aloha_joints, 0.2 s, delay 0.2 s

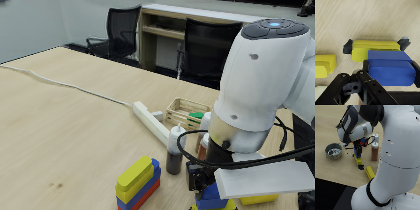R joints 13 19 26 -135 -18 151 97, 391 333 104, 0 1 -100, 71 70 0, 63. Camera 353 608 494, 49 -67 -56, -79 -61 5
[0.222, 0.332, 0.451, -2.350, -0.309, 2.644, 1.701, 0.71]

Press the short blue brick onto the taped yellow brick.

[0.245, 0.371, 0.422, -2.344, -0.341, 2.677, 1.726, 0.26]
